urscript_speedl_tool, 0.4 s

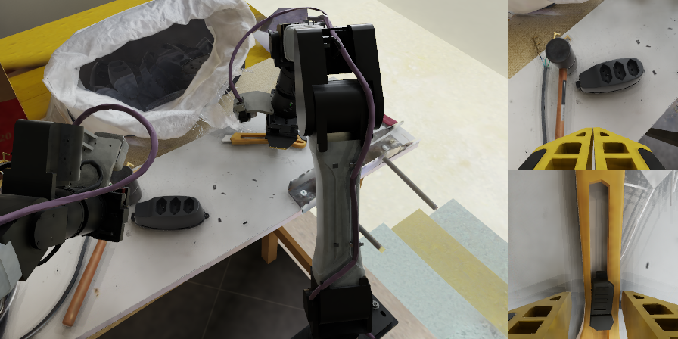R 42 686 644, -18 98 2, 2 -2 100, 36. L -203 531 368, 10 77 63, 98 1 -18, 0. Camera 701, 0 78 63, 100 0 0

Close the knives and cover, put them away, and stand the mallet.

speedl(in_tool([0.000, 0.000, 0.001, 0.00, 0.00, 0.00]), a=5) # right
rq_move(159) # right
speedl(in_tool([0.000, 0.000, 0.000, 0.00, 0.00, 0.00]), a=5) # left
rq_move(255) # left
